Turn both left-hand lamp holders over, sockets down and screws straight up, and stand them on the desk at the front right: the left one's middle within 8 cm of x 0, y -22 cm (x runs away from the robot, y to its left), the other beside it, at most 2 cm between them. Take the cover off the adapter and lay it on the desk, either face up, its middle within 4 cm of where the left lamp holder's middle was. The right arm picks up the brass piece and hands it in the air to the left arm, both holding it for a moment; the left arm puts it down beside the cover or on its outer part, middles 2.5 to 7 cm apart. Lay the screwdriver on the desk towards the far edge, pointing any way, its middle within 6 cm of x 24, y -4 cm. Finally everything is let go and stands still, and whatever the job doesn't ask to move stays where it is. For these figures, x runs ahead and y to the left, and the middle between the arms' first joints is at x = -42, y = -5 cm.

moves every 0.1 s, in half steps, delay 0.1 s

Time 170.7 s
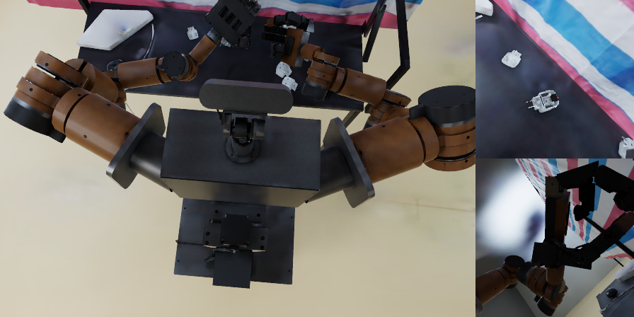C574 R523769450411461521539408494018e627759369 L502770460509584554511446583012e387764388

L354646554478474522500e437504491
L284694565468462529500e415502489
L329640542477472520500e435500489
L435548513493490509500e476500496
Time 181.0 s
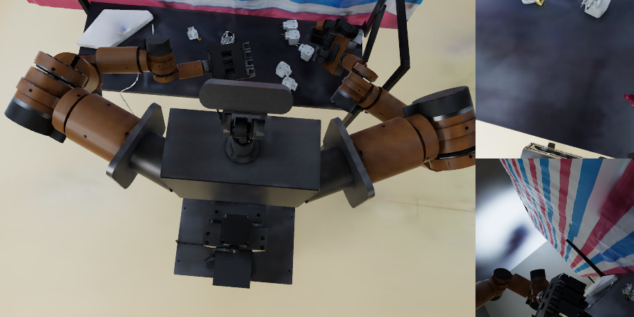C574 R568768448417462541533407482018e644769348 L501801414497598517566489575013e371756399

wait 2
L501500512502498500500e504500502
L509502541504490500500e516504497
L516502579508480499500e531510492
L519498609512472499500e541512489
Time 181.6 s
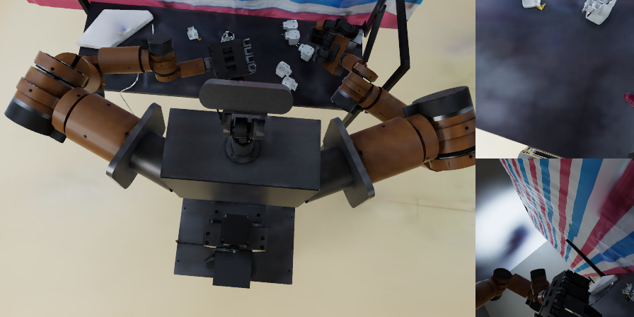C574 R568768448417462541533407482018e644769348 L502801421496598520561487578013e374756399

L516496627512466497500e551514484
L511492636512462495500e559514481
L502490632512460495500e563510479
L497490617512462495500e564508477
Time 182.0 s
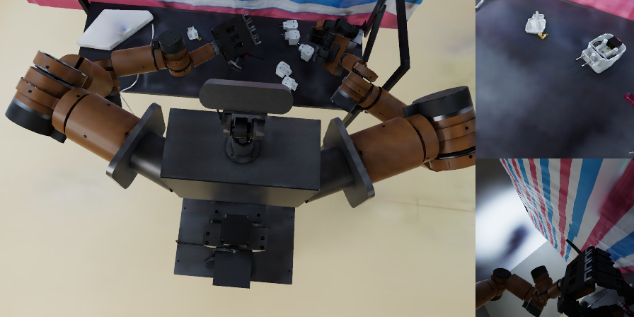C574 R568768448417462541533407482018e644769348 L505800450492596527537478590013e385759395

L492490601510466495500e562506477
L488492581508470495500e556502478
L489494559506474498500e549500480
L495496537504482498500e537498485
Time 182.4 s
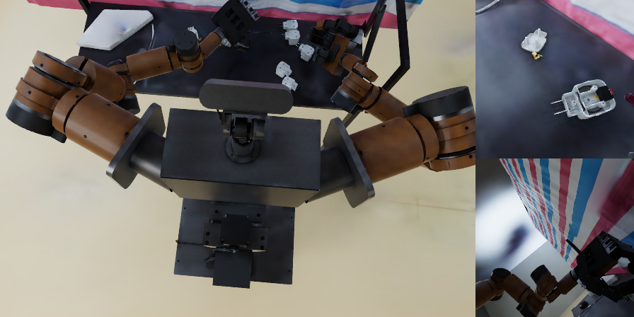C574 R568768448417462541533407482018e644769348 L502799471487594531512471595013e397760390

L499498518502490498500e521498490
L498500506e508500495
hold
hold
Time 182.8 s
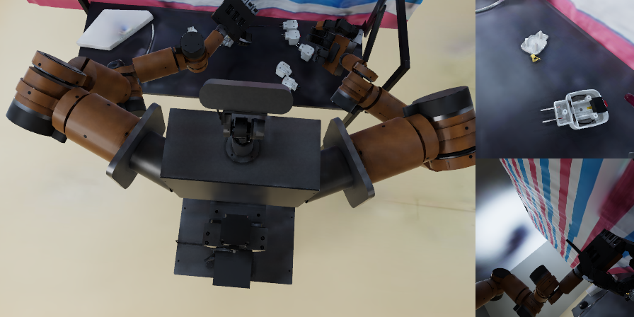C574 R568768448417462541533407482018e644769348 L502798475486594531505469595013e402760388

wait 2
L500504502
L500508504
L500516506
L500520506e502486520
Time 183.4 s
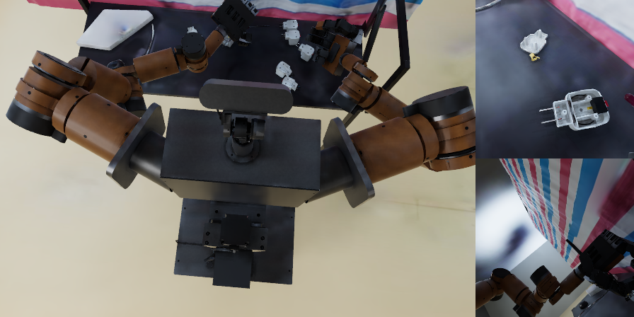C574 R568768448417462541533407482018e644769348 L502800475486594531505469595013e402760389

L501520508e502482526
L501520510
L501520508
L500520506
